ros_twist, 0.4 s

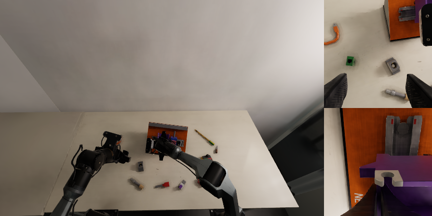R 369 7 110, 45 -5 -89, 89 -11 45, 4. L 250 219 273, 51 -17 -84, -31 -95 1, 70. Camera -52 34 926, 67 -2 -74, -1 -100 2

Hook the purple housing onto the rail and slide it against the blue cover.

right_twist: {linear: {x: 0.001, y: 0.000, z: 0.002}, angular: {x: 0.00, y: 0.00, z: -0.01}}
right_gripper: {position: 0.000}
left_twist: {linear: {x: 0.003, y: 0.000, z: 0.002}, angular: {x: 0.00, y: -0.02, z: 0.00}}
left_gripper: {position: 0.070}
